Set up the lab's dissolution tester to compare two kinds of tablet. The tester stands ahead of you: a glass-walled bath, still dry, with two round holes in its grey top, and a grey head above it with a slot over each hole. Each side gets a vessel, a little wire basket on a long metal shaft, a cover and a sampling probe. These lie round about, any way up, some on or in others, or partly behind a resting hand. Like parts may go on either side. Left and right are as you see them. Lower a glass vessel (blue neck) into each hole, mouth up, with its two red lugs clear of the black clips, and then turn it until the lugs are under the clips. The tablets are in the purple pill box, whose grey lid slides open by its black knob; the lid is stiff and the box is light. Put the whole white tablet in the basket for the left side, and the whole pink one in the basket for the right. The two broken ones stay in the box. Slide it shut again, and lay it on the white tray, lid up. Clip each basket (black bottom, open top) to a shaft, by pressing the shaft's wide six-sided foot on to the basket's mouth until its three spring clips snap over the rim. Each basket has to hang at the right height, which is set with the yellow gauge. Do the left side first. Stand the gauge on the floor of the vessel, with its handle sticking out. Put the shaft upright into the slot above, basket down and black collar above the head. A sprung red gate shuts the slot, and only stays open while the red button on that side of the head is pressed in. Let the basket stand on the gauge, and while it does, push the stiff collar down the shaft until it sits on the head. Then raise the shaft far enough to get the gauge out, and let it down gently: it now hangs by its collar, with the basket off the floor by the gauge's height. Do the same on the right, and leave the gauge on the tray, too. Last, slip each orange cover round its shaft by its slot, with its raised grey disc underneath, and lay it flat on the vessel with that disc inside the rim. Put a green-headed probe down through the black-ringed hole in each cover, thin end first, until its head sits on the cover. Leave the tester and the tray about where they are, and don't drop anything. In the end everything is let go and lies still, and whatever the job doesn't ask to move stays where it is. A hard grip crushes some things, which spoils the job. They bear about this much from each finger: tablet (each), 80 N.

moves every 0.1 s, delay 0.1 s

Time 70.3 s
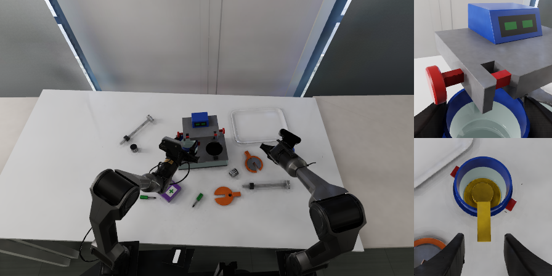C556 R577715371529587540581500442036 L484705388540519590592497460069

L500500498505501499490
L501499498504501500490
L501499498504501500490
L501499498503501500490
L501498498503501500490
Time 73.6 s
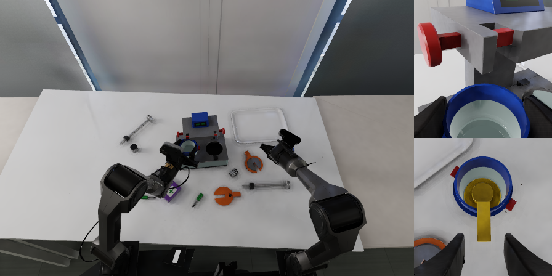C556 R577715371529587540581500442036 L484711387541518590591498459069

L500502500
hold
hold
hold
L500506500497500502490
L501511500495500504490
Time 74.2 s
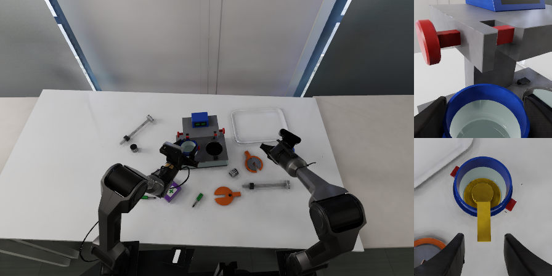C556 R577715371529587540581500442036 L484712387541519589591498459069

L501514501495500504490
L500514501496499503490
L500513500498499502490
L500510500
L500508500
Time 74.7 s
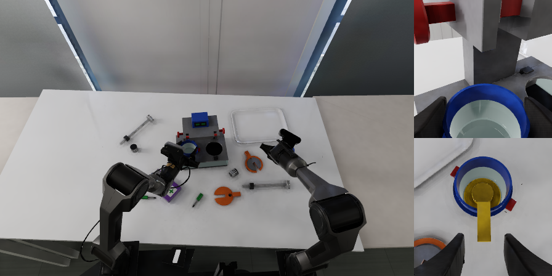C556 R577715371529587540581500442036 L485716388540525588591499459069

L500507500
L500506500
L500505500
L499503500
L499503500
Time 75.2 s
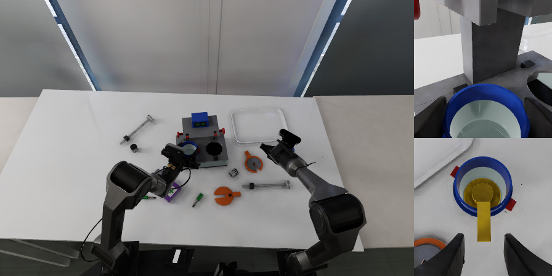C556 R577715371529587540581500442036 L485719388540525588591499459069

L499503500
L499503500
L499503500
L499503500
L499503500
L499503500
L499503500
